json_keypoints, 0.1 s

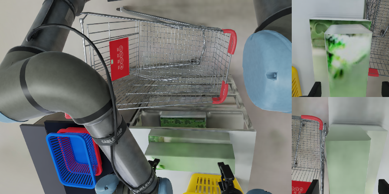R -718 -67 205, -3 22 -97, -100 -5 3, 87. L -729 170 201, -2 -23 -97, 100 5 -3, 88. Camera -123 3 872, -38 25 -89, -10 -97 -23
{"right": {"points": [-714.2, -93.5, 322.2, -664.7, -64.5, 203.8, -772.0, -69.5, 206.5]}, "left": {"points": [-726.6, 197.3, 317.3, -675.1, 172.3, 198.9, -782.5, 167.4, 202.1]}}

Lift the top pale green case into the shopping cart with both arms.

{"right": {"points": [-715.0, -93.8, 309.3, -665.7, -64.7, 190.9, -772.9, -70.0, 193.7]}, "left": {"points": [-728.3, 196.7, 304.5, -676.7, 171.7, 186.1, -784.2, 166.6, 189.3]}}
